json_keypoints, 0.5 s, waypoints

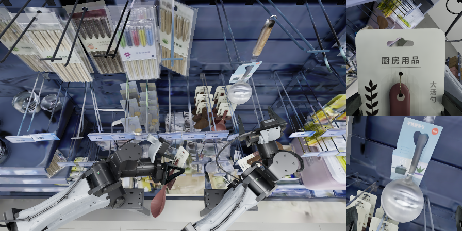R 218 -261 1147, 97 21 11, 17 -94 29, 94. L 84 -8 1037, 16 -91 -38, -66 -38 65, 70. Camera -102 -6 1707, 49 1 -87, 1 -100 -1
{"right": {"points": [101.9, -286.4, 1133.0, 209.0, -207.9, 1130.3, 228.0, -315.0, 1163.3]}, "left": {"points": [64.4, 101.1, 1081.7, 54.5, -25.6, 1065.9, 113.3, 8.8, 1007.6]}}

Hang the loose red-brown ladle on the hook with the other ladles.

{"right": {"points": [58.7, -366.1, 1124.3, 184.7, -323.6, 1126.3, 170.6, -434.6, 1102.6]}, "left": {"points": [84.9, 74.6, 996.2, 86.4, -47.7, 961.0, 160.4, -11.4, 940.7]}}
